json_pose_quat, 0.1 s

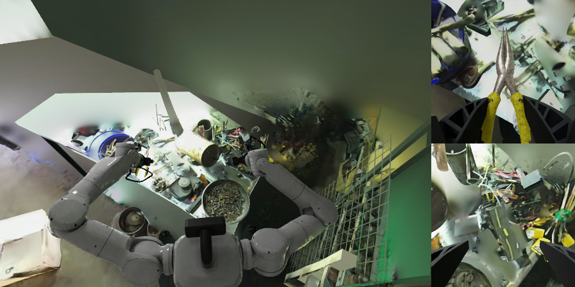R 463 -204 204, 56 9 -82, 16 -99 0, 89. L 495 313 164, 37 -4 -93, -11 -99 -1, 49. Camera -130 -19 1271, 54 -4 -84, -7 -100 0
{"right": {"position": [0.463, -0.204, 0.204], "rotation": [0.023, -0.951, -0.076, -0.298], "gripper": 0.089}, "left": {"position": [0.495, 0.313, 0.164], "rotation": [0.008, 0.980, -0.056, 0.189], "gripper": 0.049}}

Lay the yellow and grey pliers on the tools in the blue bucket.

{"left": {"position": [0.525, 0.360, 0.157], "rotation": [-0.001, 0.981, -0.013, 0.193], "gripper": 0.006}}
